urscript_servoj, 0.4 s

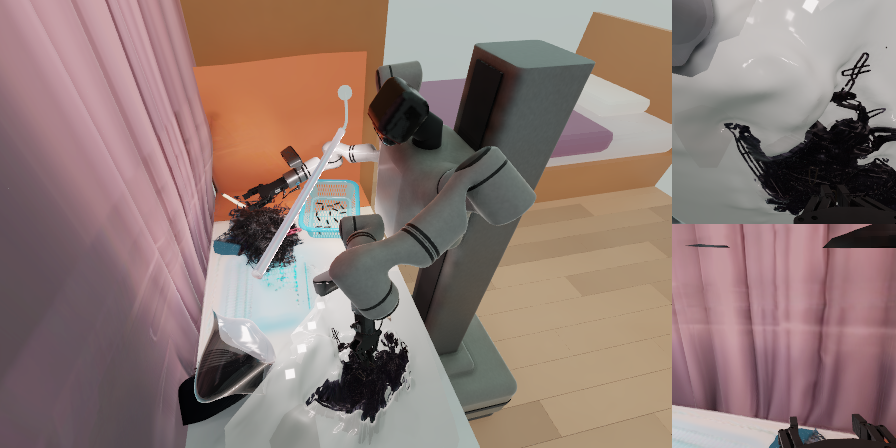R joints -12 119 -71 -73 -75 -45 80, 429 -322 137, 93 25 -27, 26 -97 -1, 62. L joints -57 -93 162 111 121 98 -225, 179 258 69, 0 42 -91, -82 -52 -24, 10. Camera 330 615 840, -15 -73 -67, -98 20 0
servoj([-0.2012, 2.0768, -1.2407, -1.2678, -1.3088, -0.7865, 1.3980]) # right
rq_move(0) # right
servoj([-1.0008, -1.6273, 2.8298, 1.9299, 2.1167, 1.7119, -3.9201]) # left
rq_move(214) # left

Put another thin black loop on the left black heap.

servoj([-0.9340, -1.6329, 2.8005, 1.9142, 2.1717, 1.7591, -3.8667]) # left
rq_move(255) # left
